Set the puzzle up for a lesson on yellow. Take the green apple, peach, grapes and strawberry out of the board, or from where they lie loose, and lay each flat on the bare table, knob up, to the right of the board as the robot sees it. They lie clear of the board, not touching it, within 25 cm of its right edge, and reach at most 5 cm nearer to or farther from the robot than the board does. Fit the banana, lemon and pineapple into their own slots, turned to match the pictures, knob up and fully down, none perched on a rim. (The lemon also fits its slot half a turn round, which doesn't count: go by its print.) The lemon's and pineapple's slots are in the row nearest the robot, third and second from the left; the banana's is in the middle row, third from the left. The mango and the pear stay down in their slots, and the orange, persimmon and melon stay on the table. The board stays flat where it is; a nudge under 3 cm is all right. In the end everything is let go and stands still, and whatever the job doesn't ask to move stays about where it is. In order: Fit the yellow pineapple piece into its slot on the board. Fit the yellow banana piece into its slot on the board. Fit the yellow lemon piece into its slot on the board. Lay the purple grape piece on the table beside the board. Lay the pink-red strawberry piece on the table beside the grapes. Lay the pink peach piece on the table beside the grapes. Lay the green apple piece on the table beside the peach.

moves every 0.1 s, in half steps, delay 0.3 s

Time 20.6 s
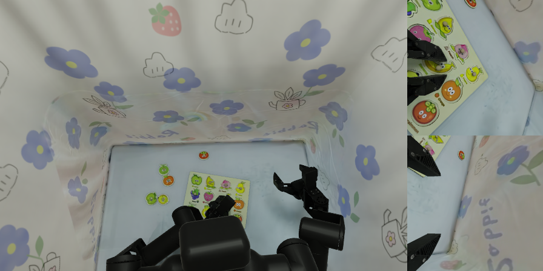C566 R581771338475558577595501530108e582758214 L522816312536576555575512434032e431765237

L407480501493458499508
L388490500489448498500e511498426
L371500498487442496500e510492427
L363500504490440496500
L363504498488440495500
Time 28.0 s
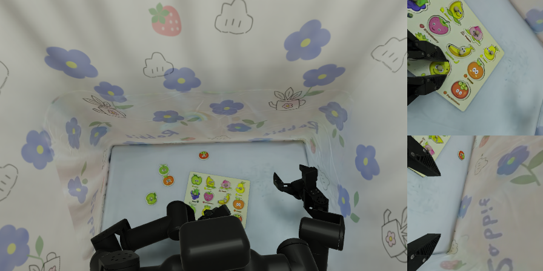C566 R581771338475558577595501530108e582758214 L517818296543583535555507417029e415756254

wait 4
L500490500500500500505
L500480500500500500505
L501460501500500500517
L503444500500500500514
L504450504501500499515
L504466504501500499509e499492518
L501484501501500499505e495490517
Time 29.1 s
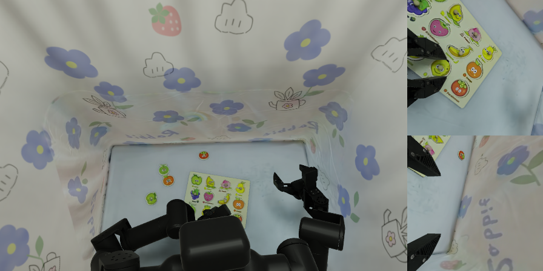C566 R581771338475558577595501530108e582758214 L516812295543584534555506417040e415756255

L499496507
hold
hold
hold
L503498503499498499500e503502500
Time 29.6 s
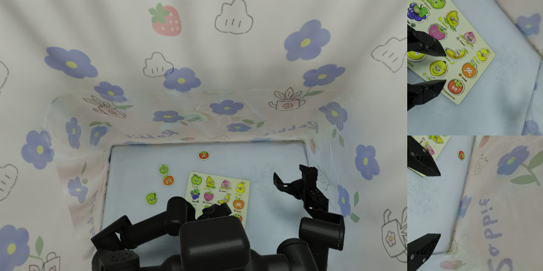C566 R581771338475558577595501530108e582758214 L517807295544583535555506417051e416756256

L511496502497494494500e504506490
L523492505494488486500e506512476
L530490506491484478500e507516460
L533486512488478472500e508520447
L533482520486472468500e513522436
L528480529487466464500e514520423
